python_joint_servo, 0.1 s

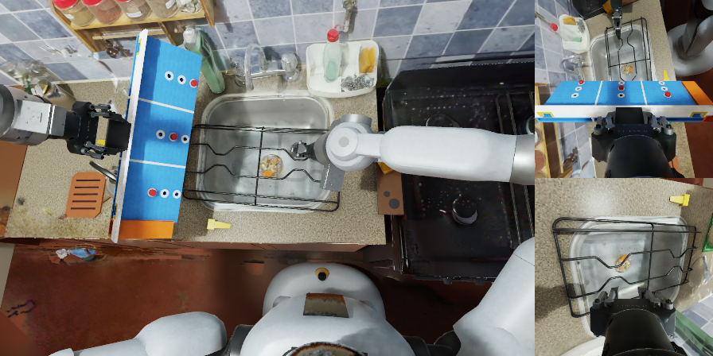R joints 46 65 -87 109 0 0 -40, 454 66 507, 27 42 -86, 6 89 45, 40. L joints 59 51 -27 -90 -56 -10 82, 397 403 797, 25 -14 -96, -95 17 -27, 56. Camera 148 7 1363, 26 16 -95, 3 -99 -16
right.servo_j([0.805, 1.140, -1.522, 1.907, 0.008, -0.002, -0.701])
right.gripper.move(0.040)
left.servo_j([1.032, 0.898, -0.463, -1.578, -0.984, -0.177, 1.434])
left.gripper.move(0.056)

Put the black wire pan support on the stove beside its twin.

right.servo_j([0.769, 1.183, -1.498, 1.875, 0.007, -0.023, -0.712])
left.servo_j([1.034, 0.899, -0.443, -1.567, -0.947, -0.188, 1.423])
left.gripper.move(0.015)
